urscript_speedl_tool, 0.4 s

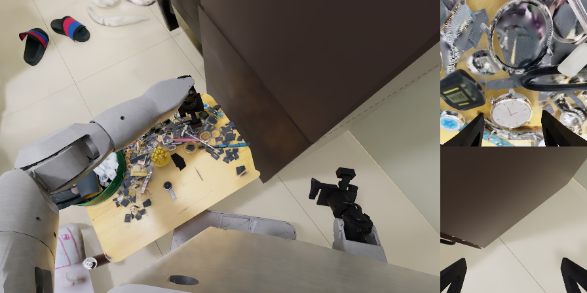R 368 751 122, 10 73 67, 99 -1 -14, 89. L -123 846 444, -3 100 9, -95 0 -32, 54. Base. Head 9 72. Camera 878, 0 95 32, 100 0 0

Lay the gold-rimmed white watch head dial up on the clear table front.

speedl(in_tool([0.000, 0.000, 0.000, 0.00, 0.00, 0.00]), a=5) # right
rq_move(2) # right
speedl(in_tool([0.000, -0.001, 0.023, 0.00, 0.00, 0.00]), a=5) # left
rq_move(102) # left
set_base([0.000, 0.000, 0.000])
set_head([0.00, 0.00])
